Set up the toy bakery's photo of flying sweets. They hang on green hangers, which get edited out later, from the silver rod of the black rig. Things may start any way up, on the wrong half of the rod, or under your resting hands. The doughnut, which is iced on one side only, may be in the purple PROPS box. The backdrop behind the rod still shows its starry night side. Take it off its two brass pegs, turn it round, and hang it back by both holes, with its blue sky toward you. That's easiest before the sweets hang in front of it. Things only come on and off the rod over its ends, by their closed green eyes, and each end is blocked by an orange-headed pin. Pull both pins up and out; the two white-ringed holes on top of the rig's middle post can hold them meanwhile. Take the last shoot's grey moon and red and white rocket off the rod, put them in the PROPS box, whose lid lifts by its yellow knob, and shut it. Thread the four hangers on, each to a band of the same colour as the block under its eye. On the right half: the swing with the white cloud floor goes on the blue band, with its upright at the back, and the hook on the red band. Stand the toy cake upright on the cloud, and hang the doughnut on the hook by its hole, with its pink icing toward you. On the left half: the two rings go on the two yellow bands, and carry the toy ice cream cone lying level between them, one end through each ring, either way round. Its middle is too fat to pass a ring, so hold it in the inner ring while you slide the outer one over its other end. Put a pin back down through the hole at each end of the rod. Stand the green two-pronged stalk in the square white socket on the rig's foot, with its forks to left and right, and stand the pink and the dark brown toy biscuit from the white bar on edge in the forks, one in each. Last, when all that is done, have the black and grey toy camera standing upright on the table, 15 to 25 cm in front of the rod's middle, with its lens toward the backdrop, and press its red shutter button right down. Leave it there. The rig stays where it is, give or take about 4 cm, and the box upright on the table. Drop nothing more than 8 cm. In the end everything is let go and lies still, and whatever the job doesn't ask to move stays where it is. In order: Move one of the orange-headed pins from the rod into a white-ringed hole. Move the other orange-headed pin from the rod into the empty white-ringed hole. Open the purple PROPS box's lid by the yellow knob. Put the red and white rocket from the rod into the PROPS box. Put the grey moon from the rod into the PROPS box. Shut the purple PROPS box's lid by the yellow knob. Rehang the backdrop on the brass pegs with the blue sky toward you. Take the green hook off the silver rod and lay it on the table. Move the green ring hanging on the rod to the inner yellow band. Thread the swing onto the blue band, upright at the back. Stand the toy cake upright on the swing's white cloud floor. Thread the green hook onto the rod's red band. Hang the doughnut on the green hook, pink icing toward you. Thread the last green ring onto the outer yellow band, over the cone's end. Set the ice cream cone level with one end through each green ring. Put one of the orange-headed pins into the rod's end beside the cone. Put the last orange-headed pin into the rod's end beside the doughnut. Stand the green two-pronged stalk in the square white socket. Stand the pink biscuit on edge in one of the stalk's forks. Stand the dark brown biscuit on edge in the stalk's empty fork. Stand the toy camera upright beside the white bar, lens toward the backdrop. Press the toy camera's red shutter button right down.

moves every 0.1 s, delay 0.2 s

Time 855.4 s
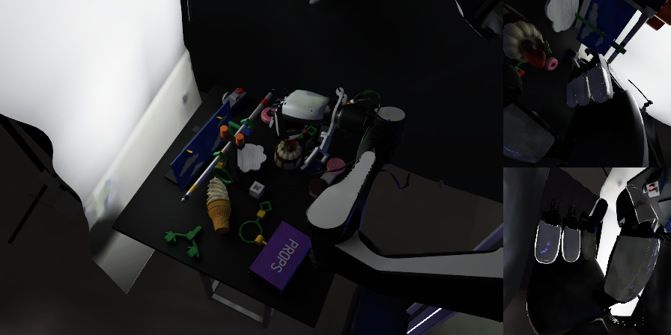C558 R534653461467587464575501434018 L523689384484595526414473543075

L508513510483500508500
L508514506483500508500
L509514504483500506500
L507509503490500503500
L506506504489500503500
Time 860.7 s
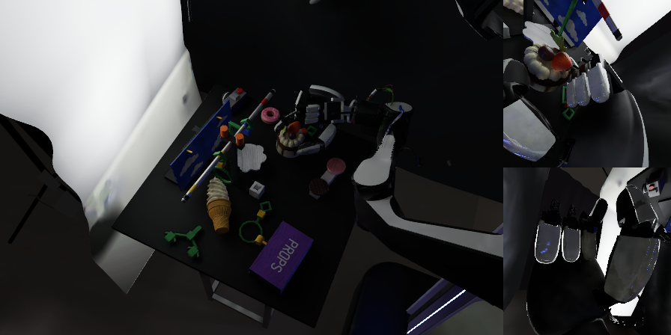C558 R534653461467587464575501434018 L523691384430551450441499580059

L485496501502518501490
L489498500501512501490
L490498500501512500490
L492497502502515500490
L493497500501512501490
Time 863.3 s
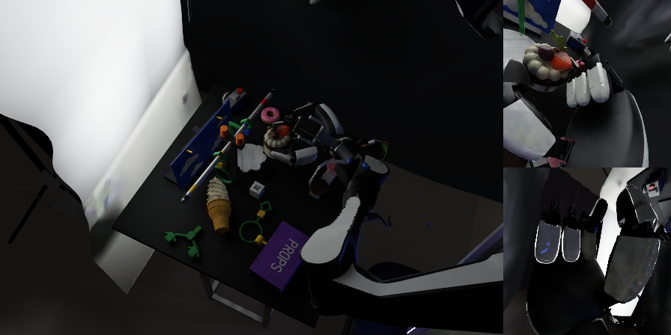C558 R534653461467587464575501434018 L515691383414550503504501600059

L483497497
L483498497
L484499496
L484499496
L484499496
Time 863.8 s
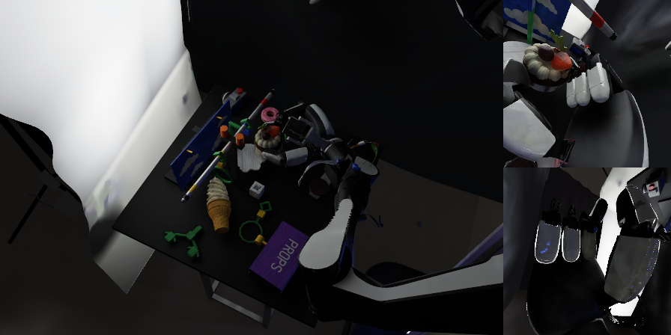C558 R534653461467587464575501434018 L509690382414550503504500600059

L484498496
L484498496
L484498496
L488498497
L489498497
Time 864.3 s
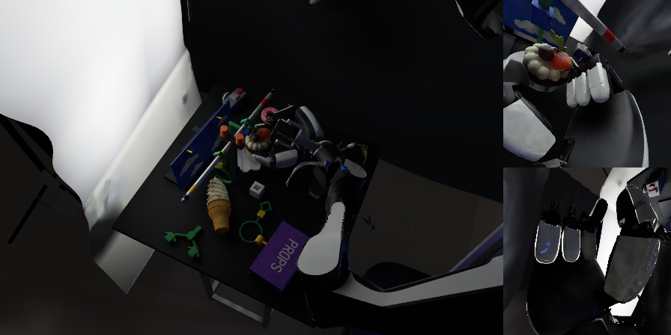C558 R534653461467587464575501434018 L503691381414550503504500600059

L490498498
L489498498
L490501497
L491503497
L492505497
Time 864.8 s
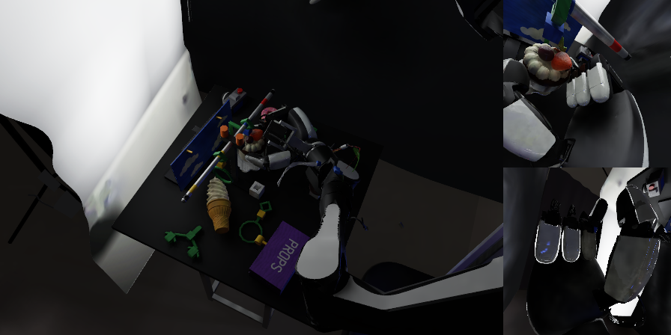C558 R534653461467587464575501434018 L500691380414550504504500600059

L494504497
L496502497
L498500498
L498500499
L498500499
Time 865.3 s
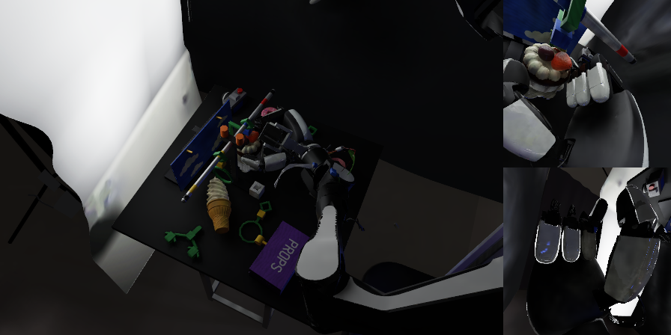C558 R534653461467587464575501434018 L498692379413550503504499600059

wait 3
L500502500
L502503502
R496506491505494501500 L503502502
R492512481510488501500 L503501502
R492516474512484501500 L516501501500501499525
R493516474512484501500 L528502500500501499525
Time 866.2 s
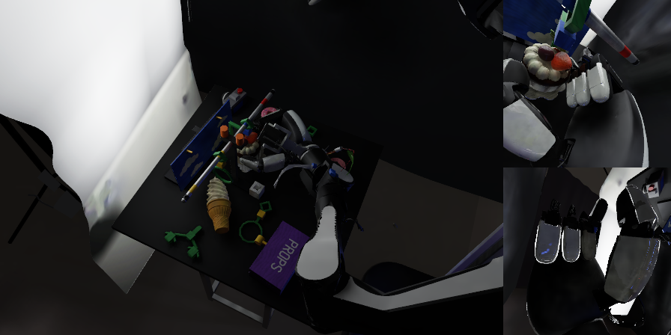C558 R532654459468588466578504438018 L497692379413549503503500600059

R495516476511484501500 L536501499502501496521
R495516477512483501500 L537500498503502493512
R495515479511483502507 L531493493505503487508
R496514480511483502507 L526488488507503483506
R497514480510484502508 L513480477507501483505
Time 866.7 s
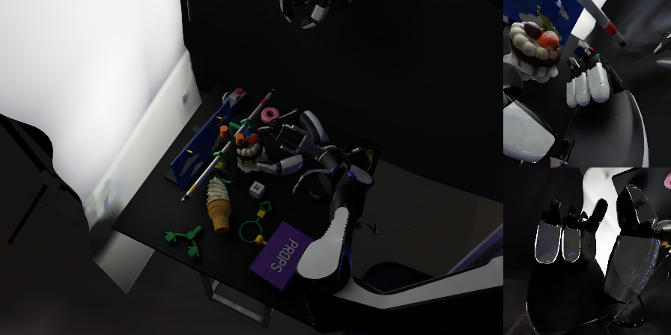C558 R528661446474593476592516464018 L508692378416554505504497600074

R497514480509483501507 L504477469506500484500
R499509488506489501506 L498483476504499490500
R499508489505490501509 L493485474503498492500
R498509488506489501509 L492485470503498489500
R498510486505488501507 L490481467503498490500
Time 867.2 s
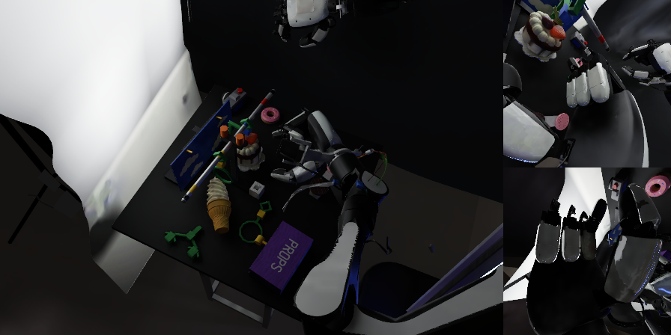C558 R526667438476596482597522490022 L514685368432573512502486599076

R499511485505488501509 L485480465503496490500
R500510486506487501508 L483481464503495489500
R500510487504488500506 L483482466502496491500
R500510488506487501508 L481483466502495490500
R501511487507486501508 L480484465502495488500
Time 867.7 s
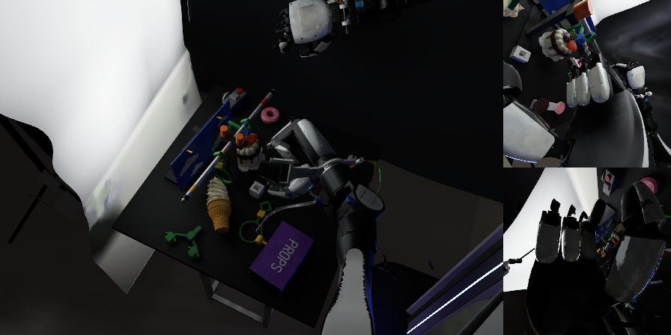C558 R526671433477597487597524509028 L511679356447584514496481598076

R502510489504488501507 L481486470502495491500
R502509490505488501508 L478487470502494491500
R502509489506487501507 L478487469502494489500
R502509489505488501506 L479487472502495491500
R502510488505487501508 L476486469503493490500
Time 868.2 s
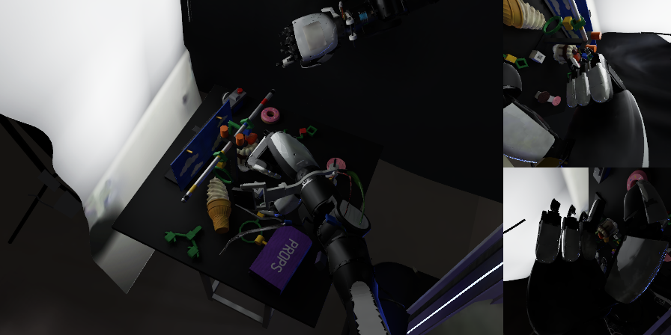C558 R527676427477597492591524534034 L503673341467593515484479596076

R504511488505486501507 L478486468503493488500
R503509490504488501506 L481488473502494492500
R504510489505487501508 L481489471503493490500
R505512488506484501508 L483490469504492486500
R505510491504489500507 L486492477503494491500
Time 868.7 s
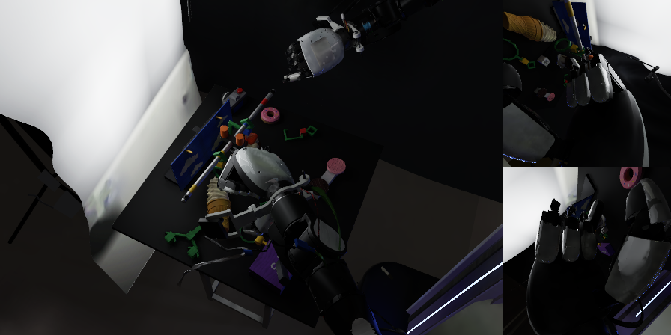C558 R528680421476597495581522555038 L494667329483597516471479593076

R505510490504489501508 L481493475503494493500
R507511489506485502507 L482493472504493488500
R511515485506481502507 L480493469505491484500
R511516485506481503506 L473493465504490487500
R512517486505482503505 L476494467504490486500
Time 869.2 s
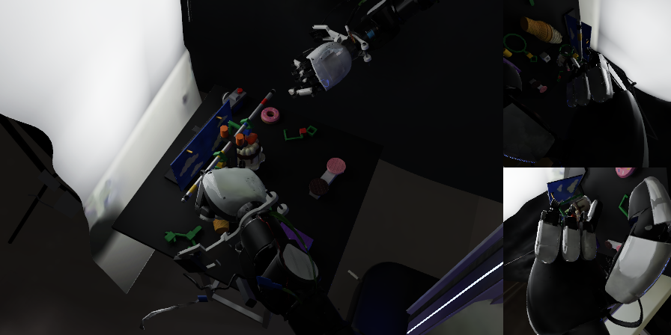C558 R531685416474596499564518574043 L488664317503597522457481588076

R514517486505482503505 L479495469504490486500
R515517486505481503500 L479495472504491487500
R516517486505481502500 L481496474505491487500
R516518487506482503500 L481497475505490486500
R515518488505482503500 L482498476505490486500
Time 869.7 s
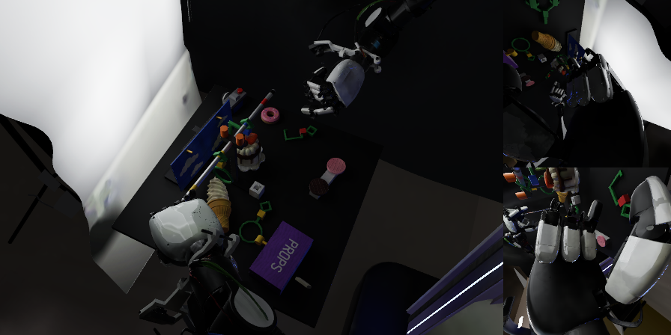C558 R537692410467594500536512592045 L478661303522593531439488578076

R511513492502489501500 L488498485503494492500
R509512494502490501500 L490499488502495493500
R510512494503489502500 L491499490503495491500
R511513493504489502500 L490499489503495492500
R507509495502493501500 L492499493502497495500
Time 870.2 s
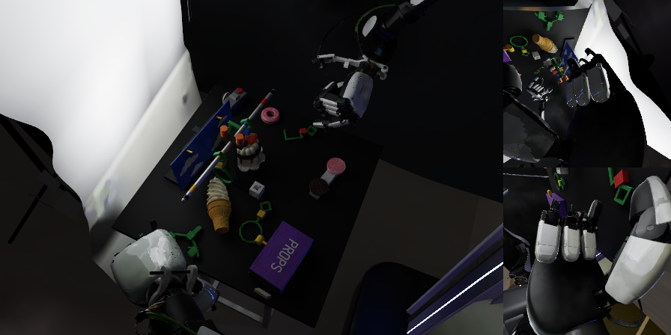C558 R543698405462593499512507599045 L472661293534585540428496569076

R505507497501495501500 L497499499
R505506498501494501500 L500499503
R506507497502494501500 L501499503
R506507497502495501500 L501499503
R506507497501495501500 L501499503
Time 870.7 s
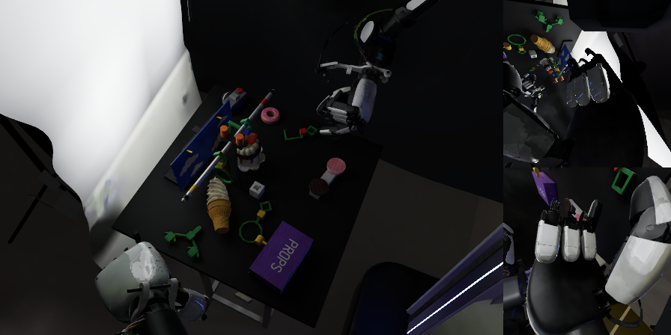C558 R546701403460591497500503600045 L469661290537582543425499566076

R506507497501495501500 L501499502
R505506498501495501500
R503504499
hold
hold
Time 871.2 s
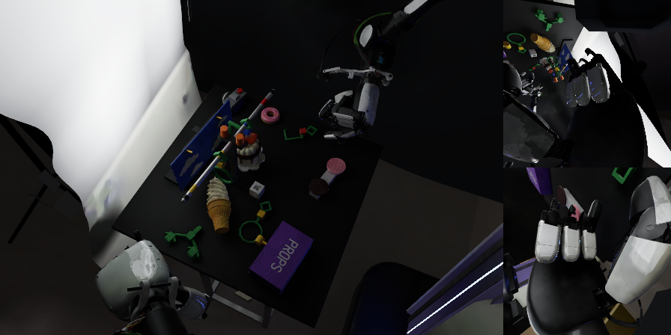C558 R548704402458591496491501600045 L469661290537582543425499566076

hold
R493503499
R486504499
R486503499
R487504499
R490505499
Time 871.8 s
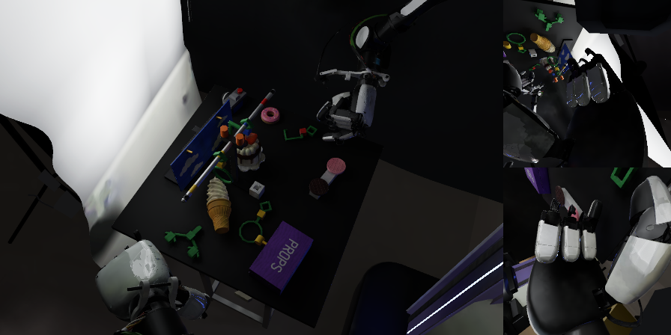C558 R546705402458591495490501600045 L469661290537582543425499566076

R491505499
R494503499
R494503499501500500496
R493504499
R492504499
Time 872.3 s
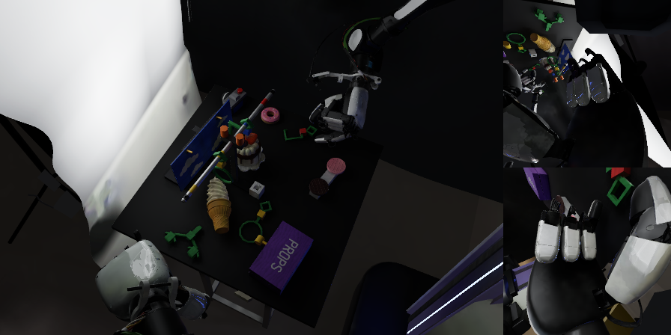C558 R542707401458591495490501600045 L469661290537582543425499566076

R493504500
R496502499
R498501500
hold
hold
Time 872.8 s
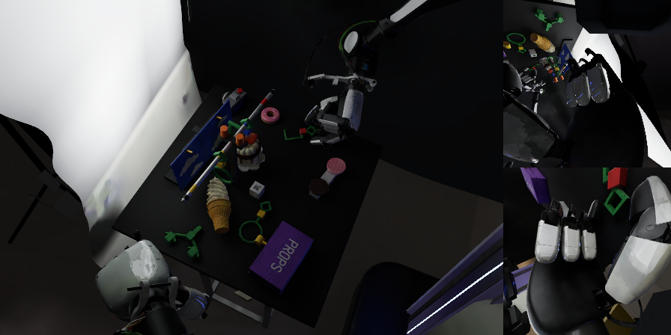C558 R540709401458591496490500600045 L469661290537582543425499566076

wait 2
R499501500
R499502500
R500502500499499500471
R500501499499500500471
R500501499500500500480
R500500499500500500488
R500500500500500500488
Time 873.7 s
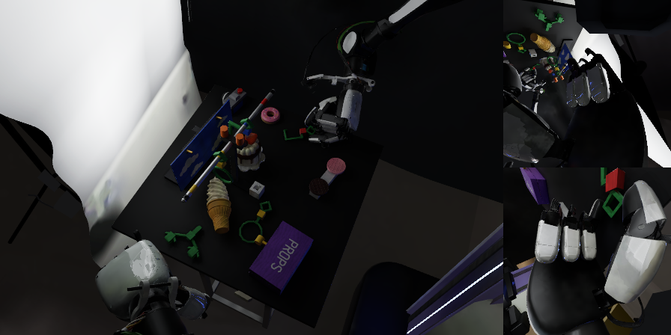C558 R539709402458591496490500600031 L469661290537582543425499566076

R501500500500500500488
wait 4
R500488501
R500475501
R493466504499506499490
R487463506497512497490
R483466508496516498490
R481469509495518498490
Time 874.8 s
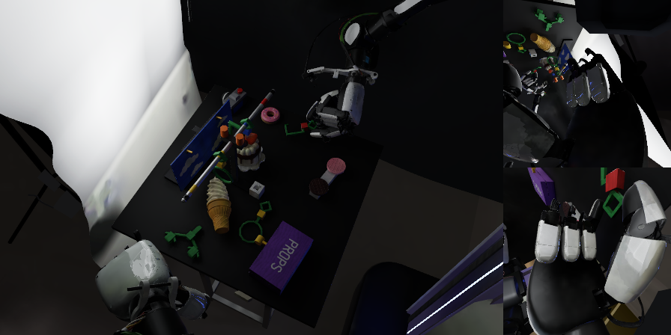C558 R538701401461592496495502600031 L469661290537582543425499566076

R479473512494519498490
R476475514494519500490
R476478519494519501490
R476481522493518501490
R479484523492518501490
